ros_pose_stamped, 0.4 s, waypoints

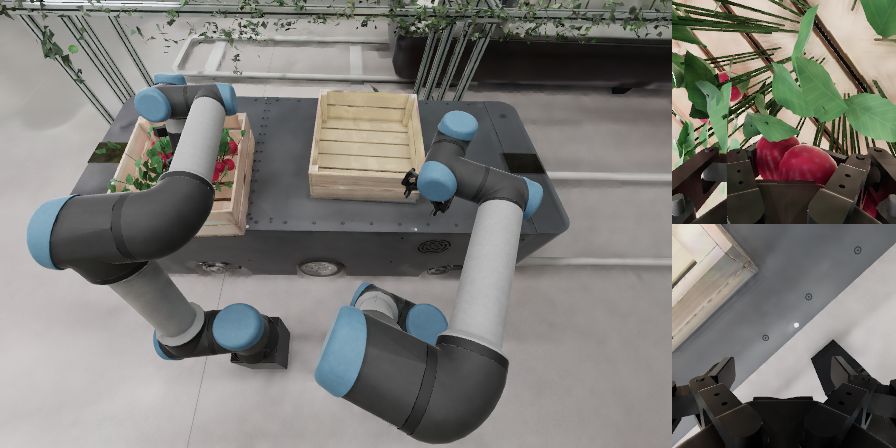R 331 -254 142, 0 1 -100, -69 -72 0, 85. L 442 459 107, -45 4 -89, 71 -59 -39, 17. Camera -151 9 832, 51 -2 -86, 0 -100 2
right_pose: {position: {x: 0.3308, y: -0.2543, z: 0.1418}, orientation: {x: -0.928, y: 0.373, z: 0.003, w: 0.003}}
right_gripper: {position: 0.0850}
left_pose: {position: {x: 0.4415, y: 0.4588, z: 0.1070}, orientation: {x: -0.869, y: -0.436, z: 0.198, w: 0.125}}
left_gripper: {position: 0.0168}

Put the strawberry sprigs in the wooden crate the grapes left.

right_pose: {position: {x: 0.3307, y: -0.2543, z: 0.1417}, orientation: {x: -0.928, y: 0.373, z: 0.003, w: 0.003}}
left_pose: {position: {x: 0.4412, y: 0.4581, z: 0.1069}, orientation: {x: -0.869, y: -0.437, z: 0.198, w: 0.124}}
left_gripper: {position: 0.0613}
